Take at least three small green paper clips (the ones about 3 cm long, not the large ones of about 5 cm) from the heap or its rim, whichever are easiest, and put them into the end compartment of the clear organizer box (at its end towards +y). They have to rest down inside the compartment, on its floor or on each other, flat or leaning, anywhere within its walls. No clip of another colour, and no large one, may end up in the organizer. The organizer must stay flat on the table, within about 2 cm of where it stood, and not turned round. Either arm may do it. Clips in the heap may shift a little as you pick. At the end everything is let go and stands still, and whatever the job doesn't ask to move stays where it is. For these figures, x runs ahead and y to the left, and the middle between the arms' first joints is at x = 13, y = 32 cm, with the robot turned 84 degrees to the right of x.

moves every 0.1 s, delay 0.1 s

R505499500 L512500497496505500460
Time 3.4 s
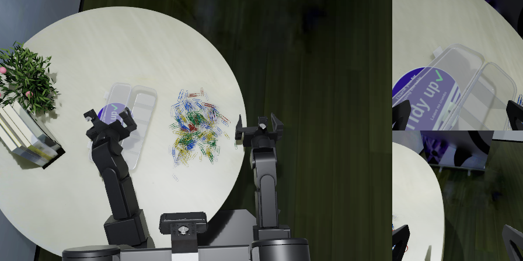C576 R542833345495539592600499506100e559828226 L430827343498559581585459532099e442830234

R508499500 L525498495493510501460
R520497501 L533495496492514502460e479499509
R529496501 L536494495491515502460e473498513
R535495502 L532492497492517505473
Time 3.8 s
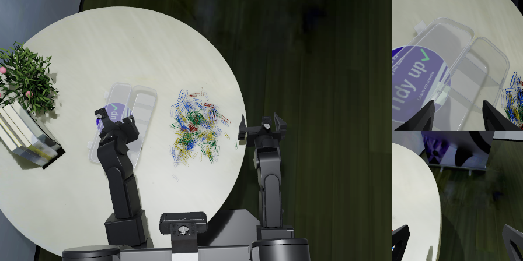C576 R547832345494539592600500507100e563827226 L442830339511571569589462524034e439830236

R535495502 L533491497493516504488
R533495502 L535493497493516504500
R531497502 L532495496492515505500e480495524
R522501501 L531496497492515506500e476493528
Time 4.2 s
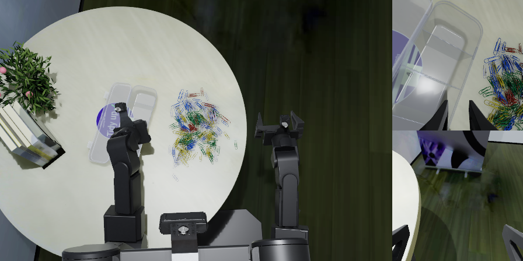C576 R558829346494538592600500507100e570825225 L454829337522579557593466511021e434829242

R516503501 L530498497492517508500
R506504501 L534500495491516507500
R504504501 L536500495492516507500
R502504501 L521502496494519515500
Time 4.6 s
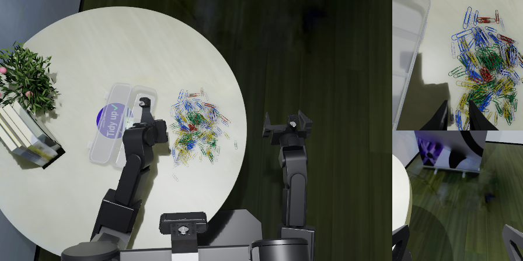C576 R563828346494538592600499507100e573823225 L469829334528588538596473493021e420821259

R502504501 L528502494492518511500e466449569
R502504501 L534503492493518510500e489454562
R502502501 L530504495495517511500
L525508495494515512500
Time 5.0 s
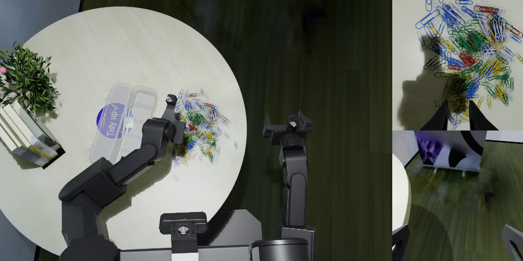C576 R563829346494539592600499506100e573823225 L481829331526594523595480476021e408805282

L529510493492515511500e518464544
L534507495495517511500
L534507496496516511500
L533512492494515511500e536473531
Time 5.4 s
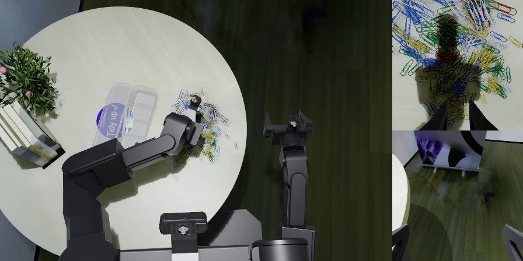C576 R563829346494539592600499506100e573823225 L493834328514599507589490456021e416792298

L528511495496515511500
L518506500499510507500
L515508498499506505500
L513509496499505505500e520481514
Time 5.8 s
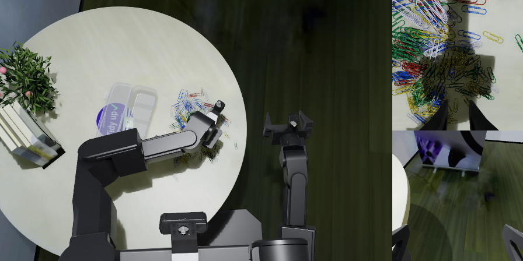C576 R563829346494539592600499506100e574823225 L501837326505600502583497444021e427785306

L517507496499505504500e523477516
L513501503502506505500
L508502500500504503500
L505506498
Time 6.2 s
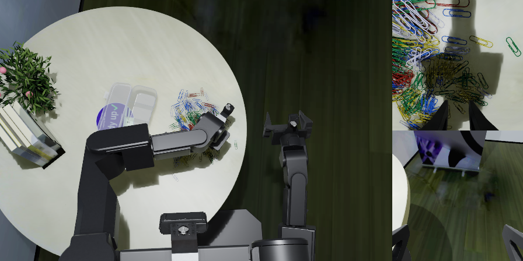C576 R563829346494539592600499506100e574823225 L506840325501600500579499439021e432780309

L504507498e509485508
L505508497e510482509
L502503503503502503500
L504504502
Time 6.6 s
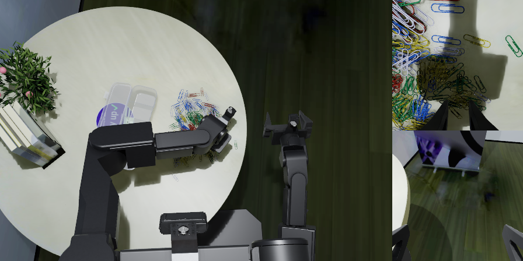C576 R563829346494539592600499506100e574823225 L507842325501600499579498439021e435778311

L503505498
L503503498e507489505
L503502497e506488505
L501498502503503502500
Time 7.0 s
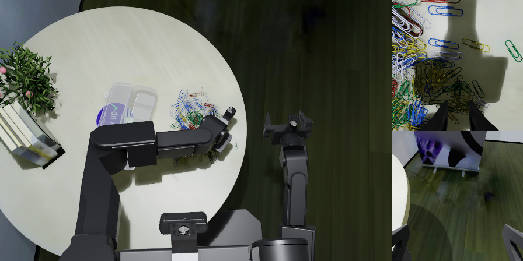C576 R563829346494539592600499506100e574823225 L508844324501600497580497440021e436777311

L502496503503502501500
L502498500
L502499498
L502499499
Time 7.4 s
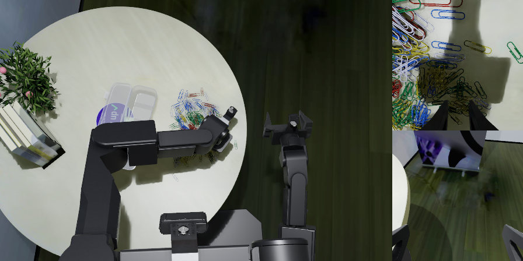C576 R563829346494539592600499506100e574823225 L508844325500600499579499439021e437775312

hold
hold
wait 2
L501505499
L501510499
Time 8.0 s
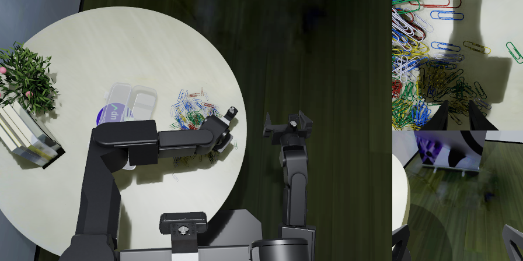C576 R563829346494539592600499506100e574823225 L508844325500600500579500438021e437775312

L501510498
L499511498e503498501
L499512497e503497501
L497509499
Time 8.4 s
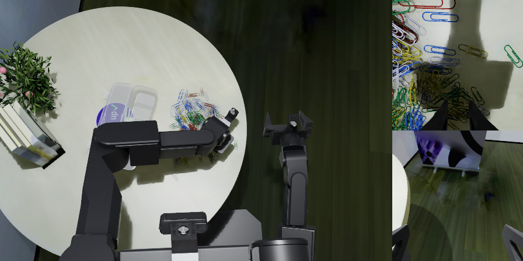C576 R563829346494539592600499506100e574823225 L509848323500600499578499438021e438775312

L498502504
L498501502
L499501502
L499501502
L499501502
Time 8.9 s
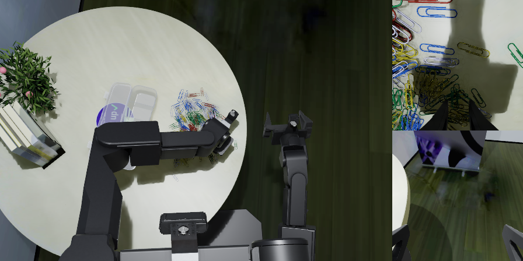C576 R563829346494539592600499506100e574823225 L509848324500600500579500438021e439775312

hold
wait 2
L500503500
L500506500
L500509499
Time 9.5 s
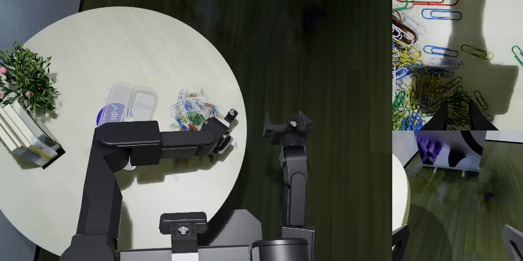C576 R563829346494539592600499506100e574823225 L509848325500600500579500439021e439775312

L500508497
L500506496e502499500
L501505495e502499500
L501503497
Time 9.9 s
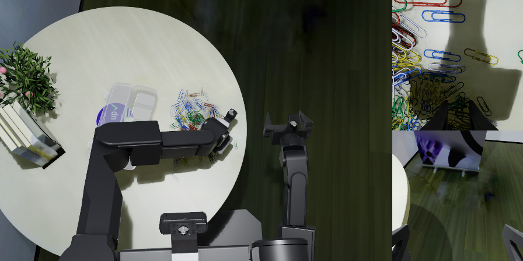C576 R563829346494539592600499506100e574823225 L509850325500600500579500439021e439775312

L500502497
L500502497
L500501499
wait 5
L500501499500500500495
L500501499500500500495
L500501499499500500495
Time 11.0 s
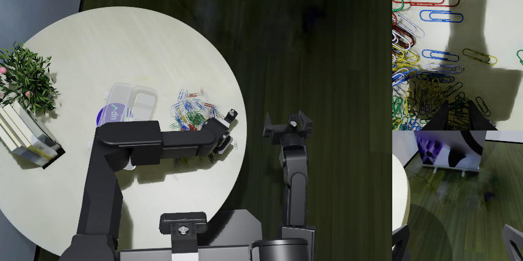C576 R563829346494539592600499506100e574823225 L509850325500600500579500438017e440775312

L499501499499500500495
L499501500500499500495
L499501500500499500495
L499501499500500500495
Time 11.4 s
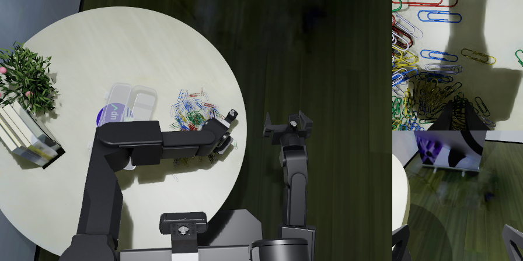C576 R563829346494539592600499506100e574823225 L509850325500600500579500438010e440775312

L499501499499500500495
L499501499499500500495
L499501500500499500495
L499501500500499500495
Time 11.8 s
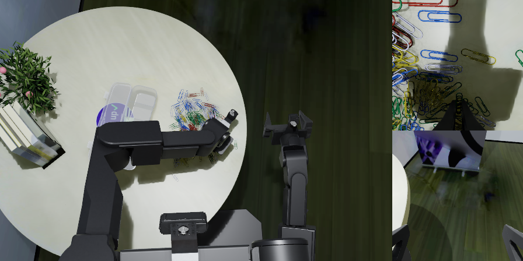C576 R563829346494539592600499506100e574823225 L509850325500600500579500438006e440775312

L499501499499500500508
hold
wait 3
L500492499
L500483500
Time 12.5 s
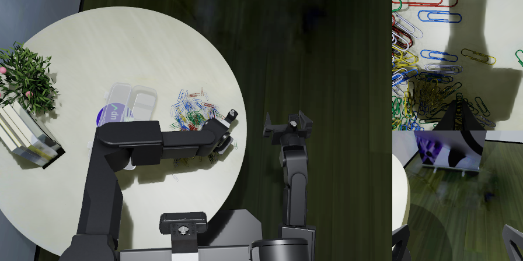C576 R563829346494539592600499506100e574823225 L509850325500600500579500439006e439774313

L497473499501505499500
L494467502502510498500
L480468504503514499500
L471475501502517499500e468466508
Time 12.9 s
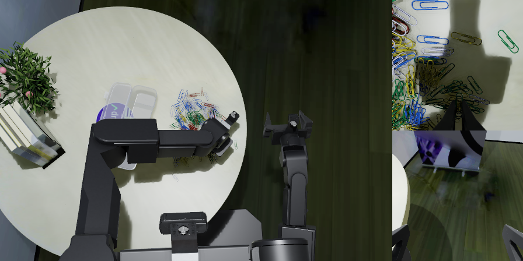C576 R563829346494539592600499506100e574823225 L507842322501600498571498430006e435769314

L465480496502519500500e466466506
L464481497503519501500
L466483496503520500500
L465485497503520500500
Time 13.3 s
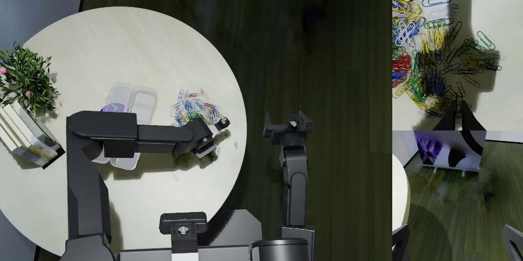C576 R563829346494539592600499506100e574823225 L494838318500600497549497413006e422759315

L464487497503519500500
L464489498503518500500
L464491496503519500500
L464491497503518500500
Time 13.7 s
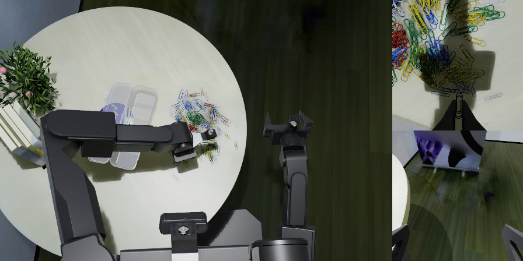C576 R563829346494539592600499506100e574823225 L482836315500600497526497404006e412753314

L464490496503518500500
L465491497503518500500
L477492499502510500500
L481492502503508500500e481494491
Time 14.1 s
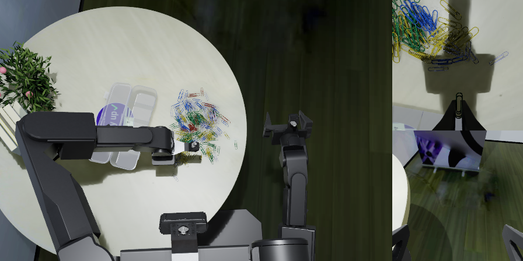C576 R563829346494539592600499506100e574823225 L468835312500600497502497400006e401747310

L482492500503512500500e480496490
L481492500502509499500
L487493501502507499500
L491492502502506499500
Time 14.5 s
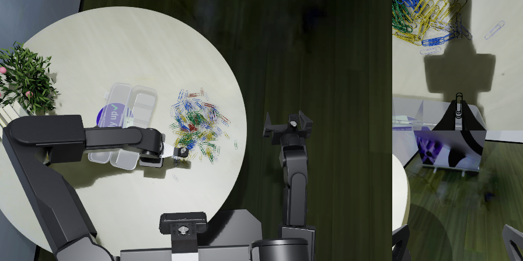C576 R563829346494539592600499506100e574823225 L462834310500600497488497401006e395746307

L491492503503505499500
L489492504504505500500e487498492
L489493503503505500500e487499492
L494493502502503499500
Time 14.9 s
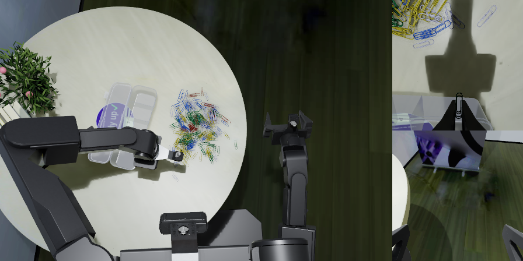C576 R563829346494539592600499506100e574823225 L458834310499600498481498402006e392745306

L494494502502504499500
L495494502502504499500
L495494504503502499500
L498494504503501499500
